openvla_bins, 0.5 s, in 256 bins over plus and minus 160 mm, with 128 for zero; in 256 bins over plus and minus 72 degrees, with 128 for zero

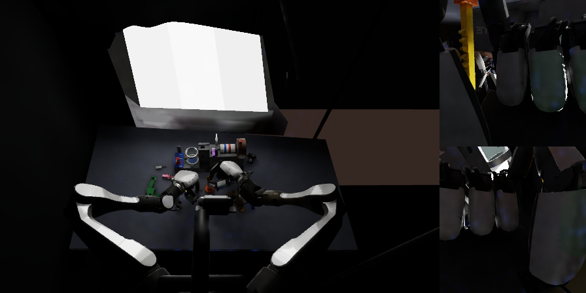R -42 152 1165, -97 25 7, 19 84 -50, 7, tips 30 89 67, 32 55 71, 19 75 5, 35 73 -7, 50 72 -24. L -100 211 1195, 76 43 50, 7 -81 58, 27, tips 38 -105 66, 38 -52 68, 19 -76 8, 34 -73 -5, 46 -74 -24. Camera 1137, 2 -57 -82

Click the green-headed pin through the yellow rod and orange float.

128 128 128 128 128 128 0 128 128 128 128 128 128 128 128 128 128 128 128 128 128 128 128 130 130 128 128 128 89 128 128 128 128 128 128 128 128 128 128 128 128 128 128 128
